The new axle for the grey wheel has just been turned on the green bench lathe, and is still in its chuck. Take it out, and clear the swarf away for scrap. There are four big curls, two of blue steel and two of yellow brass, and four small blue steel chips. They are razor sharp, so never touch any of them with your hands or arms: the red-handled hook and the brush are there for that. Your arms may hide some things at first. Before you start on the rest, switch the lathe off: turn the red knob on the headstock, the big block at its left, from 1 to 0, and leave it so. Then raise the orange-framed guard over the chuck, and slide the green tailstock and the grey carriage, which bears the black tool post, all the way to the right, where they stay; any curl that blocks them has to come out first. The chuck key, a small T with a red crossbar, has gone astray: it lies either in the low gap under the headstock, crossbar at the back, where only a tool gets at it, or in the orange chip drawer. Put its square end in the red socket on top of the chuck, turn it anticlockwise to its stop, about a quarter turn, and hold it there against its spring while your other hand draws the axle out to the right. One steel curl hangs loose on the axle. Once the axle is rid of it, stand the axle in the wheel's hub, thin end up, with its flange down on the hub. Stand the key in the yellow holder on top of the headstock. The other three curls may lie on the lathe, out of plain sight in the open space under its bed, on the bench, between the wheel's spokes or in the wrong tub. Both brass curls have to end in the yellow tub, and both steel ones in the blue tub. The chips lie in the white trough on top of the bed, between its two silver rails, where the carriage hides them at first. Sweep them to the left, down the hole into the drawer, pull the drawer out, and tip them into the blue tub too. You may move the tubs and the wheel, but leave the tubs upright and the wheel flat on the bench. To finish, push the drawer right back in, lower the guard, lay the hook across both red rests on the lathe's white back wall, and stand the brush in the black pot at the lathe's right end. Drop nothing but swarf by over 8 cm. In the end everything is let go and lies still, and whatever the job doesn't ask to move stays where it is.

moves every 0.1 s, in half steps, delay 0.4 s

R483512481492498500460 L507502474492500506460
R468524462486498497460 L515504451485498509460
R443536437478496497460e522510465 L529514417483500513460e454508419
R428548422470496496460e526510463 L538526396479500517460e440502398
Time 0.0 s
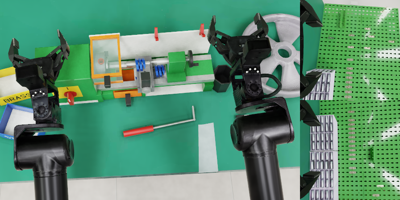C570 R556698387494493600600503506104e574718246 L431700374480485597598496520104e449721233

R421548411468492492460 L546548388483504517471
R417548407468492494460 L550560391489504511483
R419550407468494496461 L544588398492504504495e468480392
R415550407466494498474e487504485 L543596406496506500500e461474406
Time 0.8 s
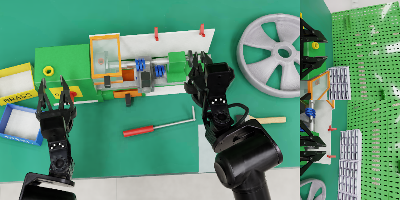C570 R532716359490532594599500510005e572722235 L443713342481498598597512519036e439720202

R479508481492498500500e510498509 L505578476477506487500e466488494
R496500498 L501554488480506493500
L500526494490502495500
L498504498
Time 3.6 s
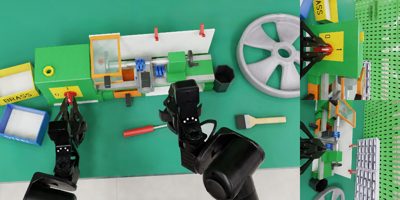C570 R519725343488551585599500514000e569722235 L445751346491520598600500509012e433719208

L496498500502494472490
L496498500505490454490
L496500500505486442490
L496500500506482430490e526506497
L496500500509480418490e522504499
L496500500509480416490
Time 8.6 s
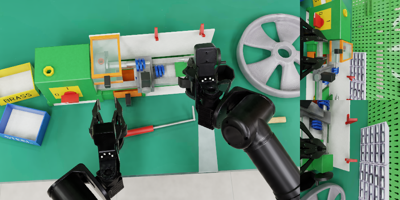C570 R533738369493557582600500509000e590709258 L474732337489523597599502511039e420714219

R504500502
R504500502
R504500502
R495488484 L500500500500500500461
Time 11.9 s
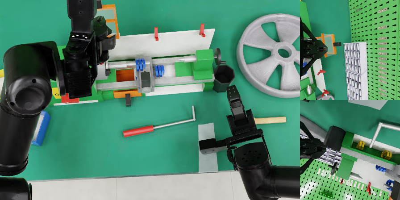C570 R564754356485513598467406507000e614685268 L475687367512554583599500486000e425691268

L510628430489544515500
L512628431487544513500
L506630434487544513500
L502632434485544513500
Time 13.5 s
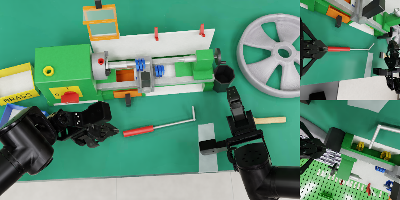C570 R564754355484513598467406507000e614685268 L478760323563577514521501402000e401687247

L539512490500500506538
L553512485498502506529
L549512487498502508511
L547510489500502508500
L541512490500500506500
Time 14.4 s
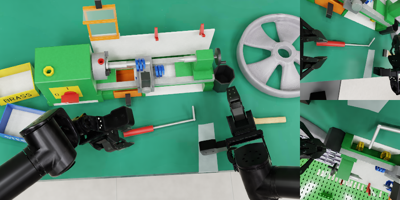C570 R564754355484513598467406507000e614685268 L489764320556582513522501402037e406691251

hold
hold
hold
hold
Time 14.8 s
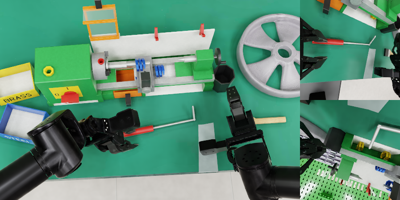C570 R564754355484513598467406507000e614685268 L491766319556582513522501402037e408693252

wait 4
L500504500
L500508500
L500510500
L498510506
L495510510
L491508512
L487504511
L487504513
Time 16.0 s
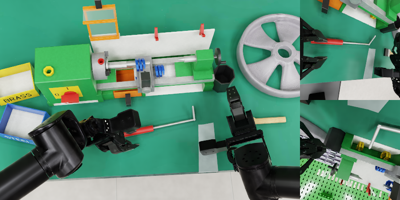C570 R564754355484513598467406507000e614685268 L492767320556581514521502402037e408693252

L489504513
L494504508
L496504502
L498504500
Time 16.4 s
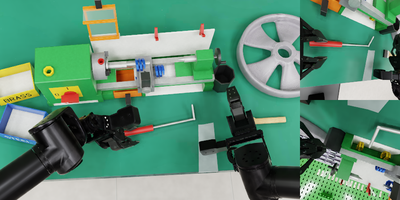C570 R564754355484513598467406507000e614685268 L491767322557581514521502402037e409693253

L498504500
L500500500
hold
hold
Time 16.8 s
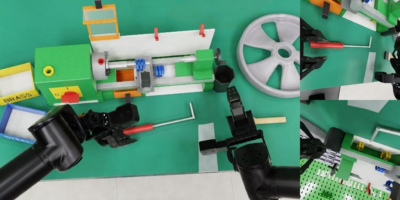C570 R564754355484513598467406507000e614685268 L490767324556582514522502402038e410693254

hold
hold
hold
hold
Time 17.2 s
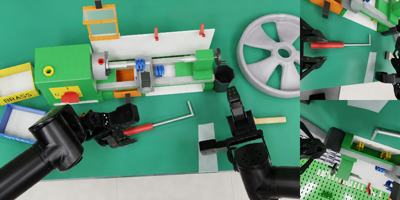C570 R564754355484513598467406507000e614685268 L490768323556582513522501402038e410693254

hold
L493504512500492500500
L487508521500486500500
L489516515500490500500
L496522506
L500516500
L498508498
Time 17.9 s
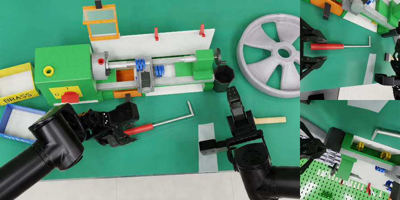C570 R564754355484513598467406507000e614685268 L490768325555582515525501403038e410693254

hold
hold
hold
hold
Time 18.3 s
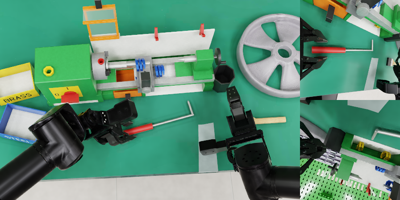C570 R564754355484513598467406507000e614685268 L489771327555582517528501404038e411694254

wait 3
L500500500500500500462
L500500500500500500462
L500500500500500500475
L500500500500500500483
L500500500500500500483
L500500500500500500483
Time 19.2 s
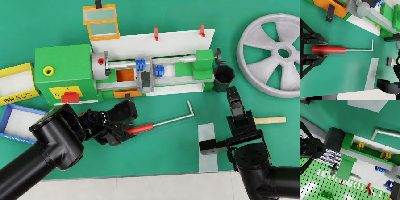C570 R564754355484513598467406507000e614685268 L489771326555582517528501404021e411695254

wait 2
L498470500
L498440498
L493420490505496488490
L487418475507494476490
L473422446500486466490
L472416428494480456490
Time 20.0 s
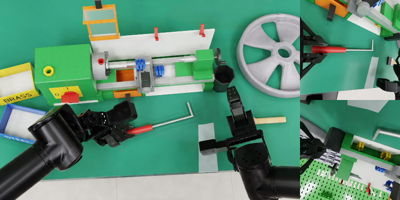C570 R564754355484513598467406507000e614685268 L488768325555582516528500404018e409693253

L478418421480468457490
L493424413466460458490
L520440429458456472490
L537462442449452487490
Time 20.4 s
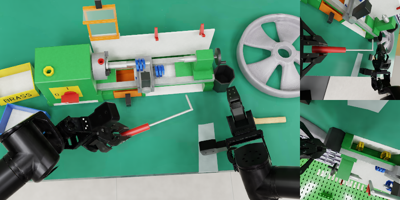C570 R564754355484513598467406507000e614685268 L486751318569569522535494406018e399687242

L562476467458454502490e524544501
L551490487477472509490e530554510
L562488493480474505490
L546494499481474509490
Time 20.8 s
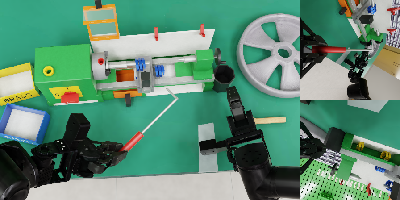C570 R564754355484513598467406507000e614685268 L487737303576557530558460429018e390680229

L568500506489476515490
L557504513495480518490
L583504513493478518490
L557506517495478518490
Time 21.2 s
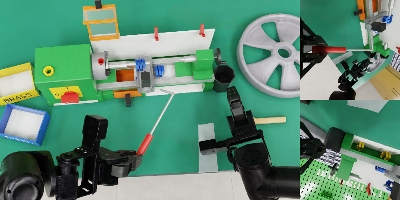C570 R564754355484513598467406507000e614685268 L496737300563569535576452457018e396690231

L574504510499486516490
L564516530506478528490
L564512540505486518490
L543512554503494510490
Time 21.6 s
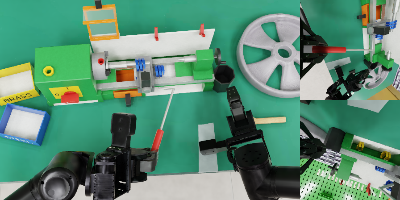C570 R564754355484513598467406507000e614685268 L507739303544580541590463476018e411703239

L510510569504496506490
L503508560
L498502538
L501494516
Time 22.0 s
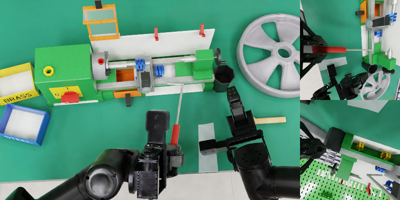C570 R564754355484513598467406507000e614685268 L518743309526585547597478487018e429710247

L504494504
L504494502
L504494502
L502494502
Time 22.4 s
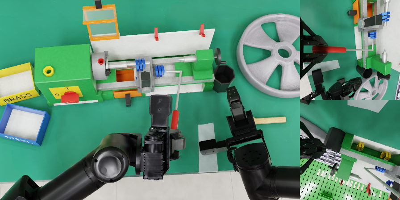C570 R564754355484513598467406507000e614685268 L519745318523585548597480488018e432709253

hold
hold
hold
hold
L494512504500498504490
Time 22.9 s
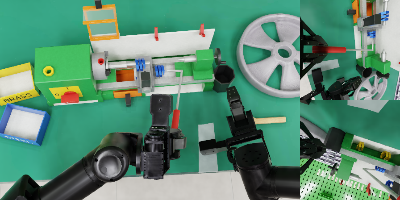C570 R564754355484513598467406507000e614685268 L519745319524585548597480487018e432709253

L486524507500498508490
L476522505500500506490
L468514504
L460512504
L460512502500500504490
L470510498503506518490
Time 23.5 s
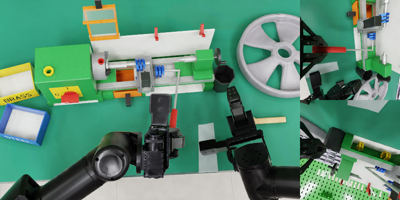C570 R564754355484513598467406507000e614685268 L517747320521585548598482488018e432709253

L478508497508510531490
L484504497512514535490
L484504497512516537490e508480533
L482486497512520533490e498472536
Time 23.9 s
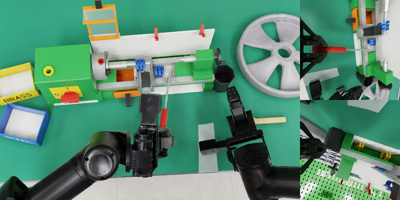C570 R564754355484513598467406507000e614685268 L510749320519586548598486487018e428707252

L480468497512522529490
L473470472509522523490
L471482446507524516490
R501474482 L462488420505522512490
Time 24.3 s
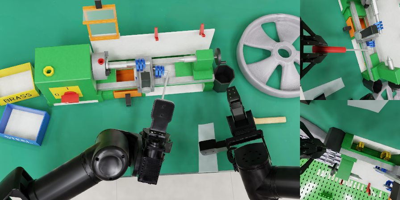C570 R564754355484513598467406507000e614685268 L506749320503584554596512477018e428704257

R504450466 L455488403503520510490e423456484
R500448466497502518500 L436500398508508502490
R494454472494504536500 L417510399512494499490
R473458476491506556500 L401532400510482493490
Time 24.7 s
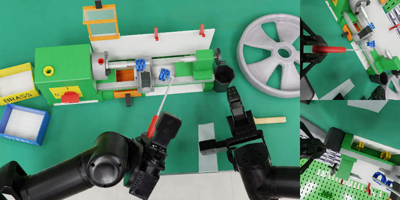C570 R564753355485513598467406507000e615685267 L501743312500580559589528463018e422700258

R455464477486510569500 L395542414511474487490
R425470486483514581500 L380548427507468488490
R398476492481516587500 L373548437505468490490
R376484497479518585500 L366540454502472494490
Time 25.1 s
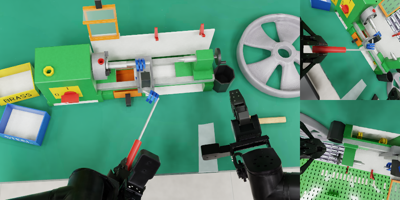C570 R562744348484514598485402511000e622681263 L486742295500574567588532465018e405693245

R368492501477518581500 L362536464500474496490
R364498502476520577500 L361522480500478498490
R368500503474522573500e395590486 L361516482496482502490
R366500501474524571500e379586477 L376506491496486506490
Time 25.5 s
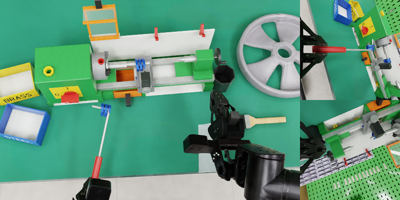C570 R546739346485518597543413522000e620688259 L462749285491568573596525488018e389679224

R372504495470528568500 L396502494496490506490
R390502492473526555500 L434510496
R408500491477524545500 L462524496
R434500492482518533500 L484520493
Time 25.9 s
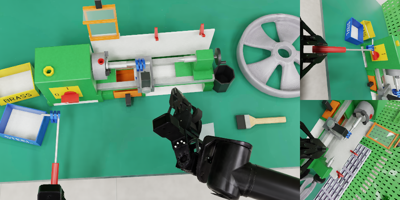C570 R518737346487527595585453524000e602703258 L435752282482568571597522503018e382661217

R452502491487512523500 L494508494
R478502497493508512500 L500502496
R490504495e494498504 L500502496
Re502496506 L500502496
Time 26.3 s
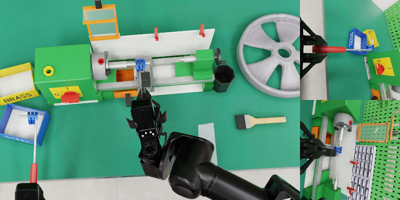C570 R497737345492539592599492513000e580713255 L423755282479568570597524506018e381654216

L500502496
hold
hold
hold
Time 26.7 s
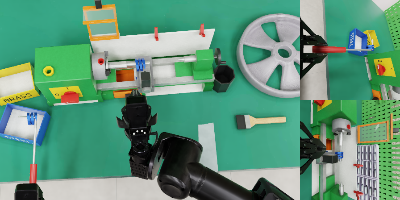C570 R493737344493543590600500508000e574715254 L423755282479568570597524506018e381655216

hold
R499510526 L514504505503494488490
R495520552 L530506508503488476490
R497520558 L547510511504484464490
R501516552 L557510513506480456490
R528508534e521484525 L559508517509478452490
R551500519e549486517 L559508519509478452490
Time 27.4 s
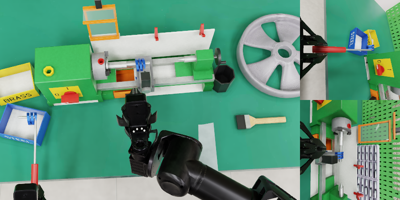C570 R493739347493543590600500508000e574714256 L425755282481569570598518509018e382656216

R571496516 L555506523513478455490
R572496510 L553502525515478455490
R574498508 L547502525515478455490
R574500506 L542500528517476455490
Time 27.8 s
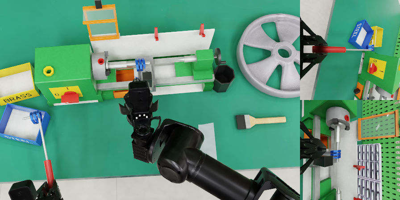C570 R495743355492544590600501508000e574711259 L437757286493569572596485524018e383665216

R566500506 L535500526518478457490
R558500505 L531498528520478459490
R544500504 L521500521516482471490
R536500504 L517498517513488479490
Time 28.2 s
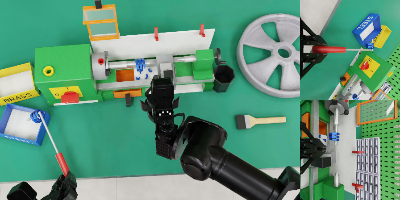C570 R510742358492543590600500509000e586710259 L447756292503561579580451535018e387677216

R520500501 L505498510507494488490
R514500503
R514500505 Le502504492
R514500505 Le502504492
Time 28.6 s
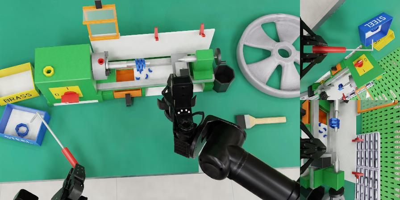C570 R519742358492543590600500509000e594709257 L452756296506549587559428537018e392687215

R512500505
R512500505
R514500505
R514500505
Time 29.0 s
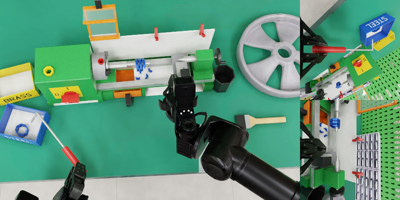C570 R520742358491543590600500510000e595708257 L453756297505548588556426537018e393689214

R512500505
R512500505
R512500505
R505492486 L502472498
R496482466 L502442498
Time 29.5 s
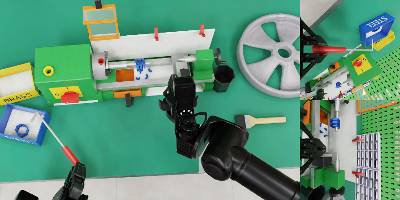C570 R520742358491543590600500510000e595708257 L453756297506547588556425537018e393689214

R494480456503498490500 L516442497498500508490
R495482454505496482500 L532454496495500516490
R508486466508492464500 L565468490493506526490
R515490477509486450500 L587476485490512534490
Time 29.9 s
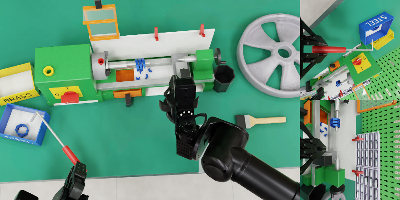C570 R520741356493543590600500508000e596708256 L453752297506548588556426537018e393688214

R542486492514480437500 L611478488492526542490
R560488497514474429500 L623474493491540546490
R584494507512470425500 L614480508498558544490
R596498511512468423500 L601486522504574540490e497488554
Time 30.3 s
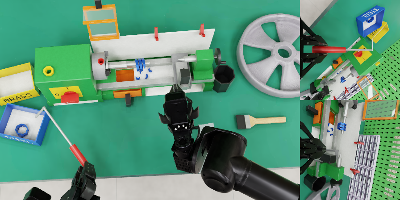C570 R522738348498540592597479511000e599706256 L463744295500553585568438538018e394690216

R607506518514466421500e570428510 L572502534508578540490e483466555
R605516520514464423500e564428502 L549506547510578537490
R601528518516468425500 L531516562510578537490
R595532517518468423500 L522520573512578539490
